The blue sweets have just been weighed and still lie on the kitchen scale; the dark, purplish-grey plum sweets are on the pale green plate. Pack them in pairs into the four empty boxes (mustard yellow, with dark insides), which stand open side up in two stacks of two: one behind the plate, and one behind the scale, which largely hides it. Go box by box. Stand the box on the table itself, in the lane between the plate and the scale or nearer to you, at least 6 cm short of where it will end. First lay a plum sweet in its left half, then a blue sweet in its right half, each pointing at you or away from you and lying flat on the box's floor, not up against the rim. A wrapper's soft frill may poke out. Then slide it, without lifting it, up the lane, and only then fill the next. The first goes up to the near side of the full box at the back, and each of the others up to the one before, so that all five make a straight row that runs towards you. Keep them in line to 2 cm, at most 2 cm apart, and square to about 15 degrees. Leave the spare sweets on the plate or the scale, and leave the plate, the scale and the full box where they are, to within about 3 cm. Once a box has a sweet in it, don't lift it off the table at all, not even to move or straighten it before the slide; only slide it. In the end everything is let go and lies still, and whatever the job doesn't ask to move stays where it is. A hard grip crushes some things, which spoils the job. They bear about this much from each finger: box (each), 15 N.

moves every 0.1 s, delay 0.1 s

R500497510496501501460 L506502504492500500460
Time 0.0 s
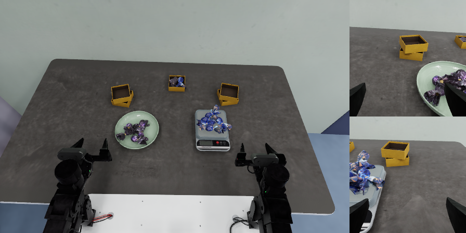C557 R578679337504528596600498496088 L426675340506522597600495495088

R501495519493501501460 L513504509485500501460
R503485530492503502460 L513500512483499502460
R504482536491504502469 L511499512484498501477
R503486526494504502481 L507500508489498500490
R503491526493504502493 L508503506488499501500
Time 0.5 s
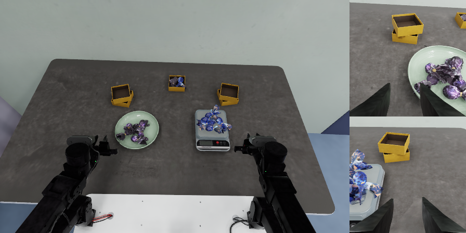C557 R577676349505544590600499494026 L433677345506547588600495495032

R503493531489504502500 L511504508485499501500
R503495524492503502500 L508502507489499501500
R503498523491503502500 L508503507488499501500
R503499530487503502500 L511504508484499501500
R503498523490503502500 L509503506488499501500
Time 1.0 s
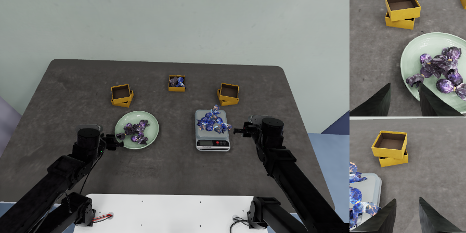C557 R578673363507558581600501491025 L438678348506565576600496496032

R502501522489503502500 L509504505487499501500
R503503529486504502500 L511504508484500502500
R503503523490503501500 L508503506488500501500
R503505521490503502500 L509504504487500501500
R503506529487504502500 L512504506483500501500
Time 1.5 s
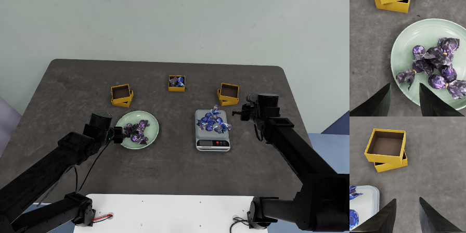C557 R578673375507571570599501488025 L443679351504580560600497497032

R502505523490504502500 L510504505487500500500
R503508521489504501500 L509505503486500501500
R503509527486504502500 L512504506484500501500
R502508521489503501500 L510504505487500501500
R502511520488503501500 L509505503486500501500
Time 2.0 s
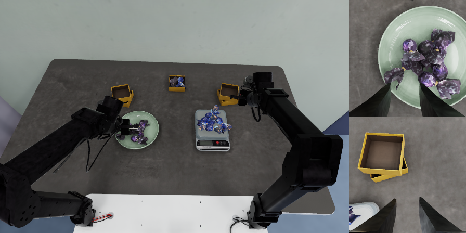C557 R579674388508582557599502484025 L448681355503591541600498498032

R503512528486503502500 L511505505483500502500
R503512521489503502500 L509505503487500501500
R503513516488503502500 L508505501487500501500
R502510521488503502500 L509503504486500501500
R502512520488503502500 L509505504486500501500
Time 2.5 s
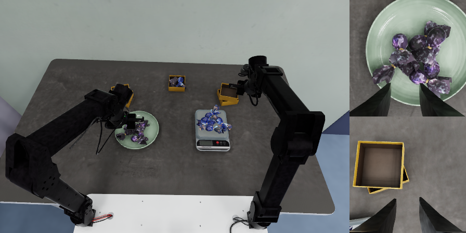C557 R579676402508590543598501480025 L454682359502598521600498498032

R502512508491502501500 L504504499490500501500
R502510505492502501500 L503503499492500501500
R502508509493502501500 L504503501492500501500
R502510509493502501500 L504504501492500501500
R502511506493502501500 L502504499493500502500
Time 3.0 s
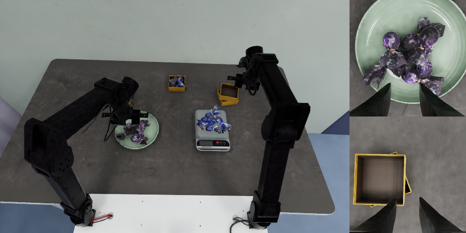C557 R580678408507594534598500479025 L456683360502600509600498498032

R501509504493502501500 L502503499494500501500
R501509504494502501500 L502503499494500501500
R501510503494502501500 L502503500494500501500
R502510503494502501500 L502503500494500501500
R502510502494501500500 L501503499495500501500
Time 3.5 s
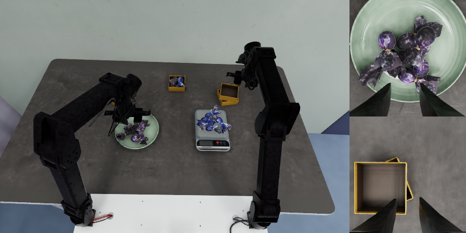C557 R580678412506595529597500477025 L458683361501600503600499498032

R502510498495501500500 L500503498497500501500
R501510496496501500500 L499502498
R501508498 L499502498
R501506499 L499502498
R501506499 L499502498
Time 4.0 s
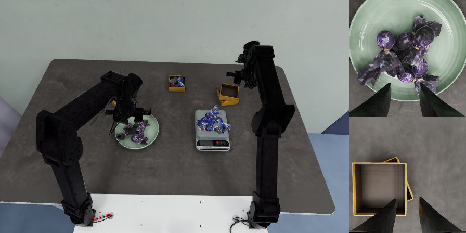C557 R580679412506596527597500477025 L458683361501600501600499498032

R501506499 L499502499
R501507498
R501504499
hold
hold
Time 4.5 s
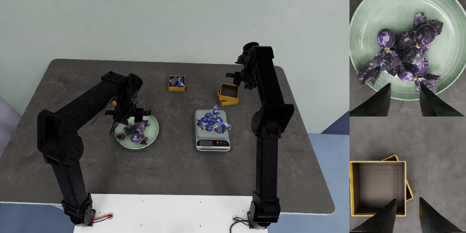C557 R580680412506596526597500476025 L458684361501600500600499498032

R501502499
R501502499
hold
R501497501
R501497501
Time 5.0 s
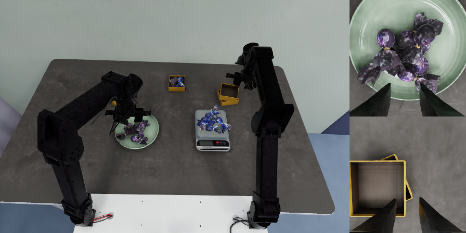C557 R580682412507597524597499476025 L458684361501600500600499498032

R500498501
hold
hold
hold
R498511501500500503500
R497520504501500506500
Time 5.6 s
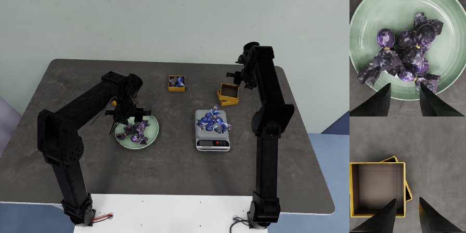C557 R580682411506597524597500476025 L458684361501600500600499498032

R497515506502499506500
R498511507503499505500
R498510506503499505500
R499512505503499505500
R499509505503499504500
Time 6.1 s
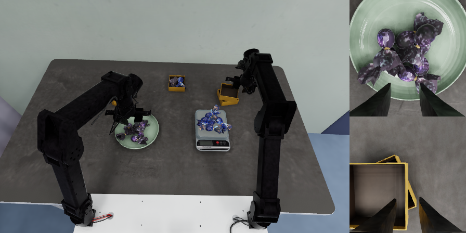C557 R580691413499597525597507476025 L458684361501600500600499498032

R499505505503499503500
R498505505502499503500
R498505504502499503500
R499507503501499503500
R499508503501499503500
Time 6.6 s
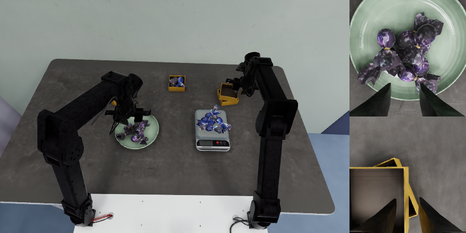C557 R580694414496596527596511476025 L458684361501600500600499498032

R499505503
R498503501
R498502501
R498501501
R498500502
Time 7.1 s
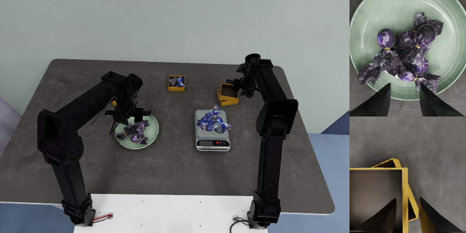C557 R580695414495596528596512476025 L458684361501600500600499498032

R498500501
hold
hold
hold
hold
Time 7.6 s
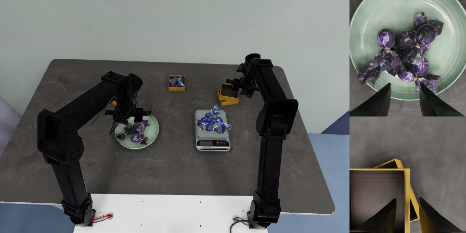C557 R579695414494596529596513476025 L458684361501600500600499498032

R500501500500500500481 L503503496500492500500
R500501500500500500481 L505507493500484500500
R500500500500500500491 L507508490500479500500
L508508490500477500500
L508507491500477500500
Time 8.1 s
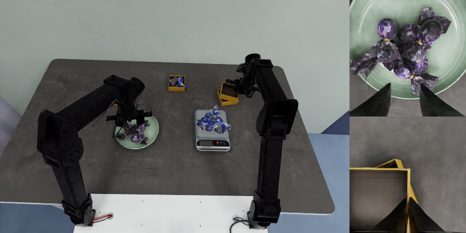C557 R579695414494596529596513477002 L460687357500600499598500520032

L507508491501477500500
R499488499 L507508490501477500500
R498476498499500499500 L508508490501476500500
R492469492498500492500 L507509491501477500500
R488471485496501487500 L506509492501479500500
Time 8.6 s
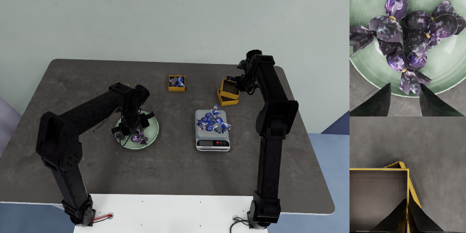C557 R579688414496596529597511477002 L463691353500600500585500552032

R488478486496501488500 L504506494501485500500
R496486492498501494500 L504508494500485500500
R504495496499502497500 L504511494500484500500
R506498498 L503515495500489500500
R503498499 L501516498500494500500
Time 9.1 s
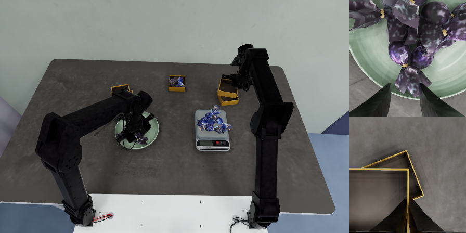C557 R575683411506597525597500478002 L465695350500600500571500570032

R502498499 L500515499
R502498499 L500512499
R502498499 L500510499
R501498500 L500509499
L500509499
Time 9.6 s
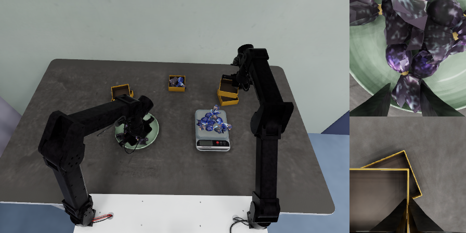C557 R575682411507597525597499477002 L465701351500600500570500571032

L500509498
L500508498
L499505498
L499502498
L499501498
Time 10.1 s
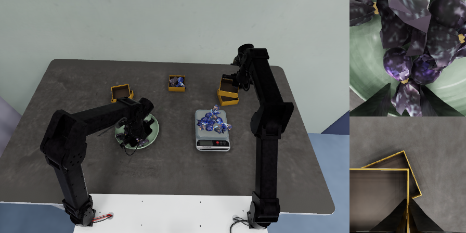C557 R576682411507597525597499477002 L465703351500600500570500571032

L499501498
L499501498
L499501498
hold
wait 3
R491496490 L500500500500500500475
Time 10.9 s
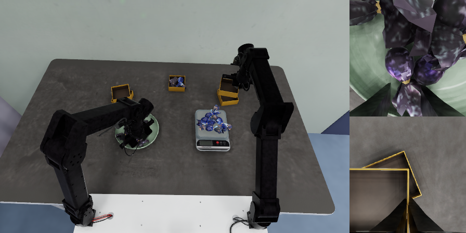C557 R576682411507596525597499477002 L465704350500600500570500572032

R482490480500498500500 L500500500500500500475
R474484476501497500500 L500500500500500500488
R471483477503497501500 L500500500501500500490
R473487476502498501500 L500500500500500500490
R484491485 L500500500500500500490
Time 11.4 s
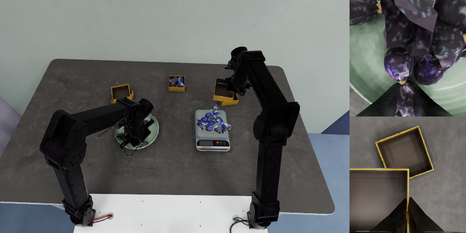C557 R565678399506597524598499480002 L465704350500600500570500572017

R484493485502499500500 L501490500
R480495479501498500500 L501481500
R473493474501497500500 L500475500
R480493484 L500484499
R483496484 L500489498500504501490
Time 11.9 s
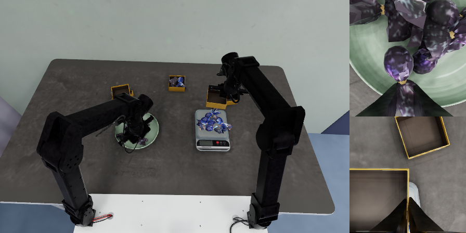C557 R555675389505597525599499484002 L465697350500600501570499572017

R481498478501499500500 L501489499500507501490
R474497473 L501486500500510500490
R481496484 L500490500500507500490
R483497484502499500500 L500495499500509500490
R480498478502498500500 L500496500500512500490
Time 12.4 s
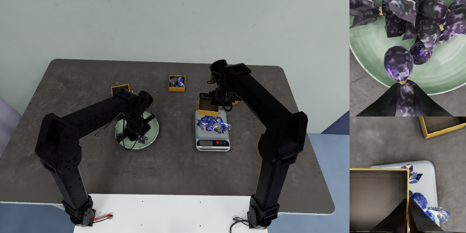C557 R547675379505597525599499485002 L465693350500600500577500564017

R473497473501497500500 L501495500500515500490
R482497483 L501496500501511500490
R484498483 L501497500501510500490
R481498478501499500500 L501497500500512500490
R473497472 L501496500500514500490
